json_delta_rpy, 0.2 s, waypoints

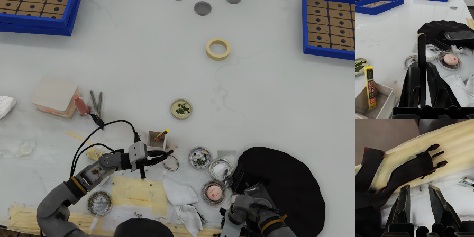R 128 -211 27, -27 8 -96, 33 94 -2, 24. L 310 16 147, 33 -91 -24, -94 -34 1, 10. Camera 39 -40 1030, 42 2 -91, 11 -99 2

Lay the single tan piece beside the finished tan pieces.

{"right": {"position": {"x": 0.2, "y": 0.2, "z": 0.2}, "rotation": {"roll": 0.1, "pitch": -0.1, "yaw": 0.1}, "grip": 0.29}, "left": {"position": {"x": 0.0, "y": 0.1, "z": 2.0}, "rotation": {"roll": -0.1, "pitch": -0.4, "yaw": 0.0}, "grip": 0.05}}
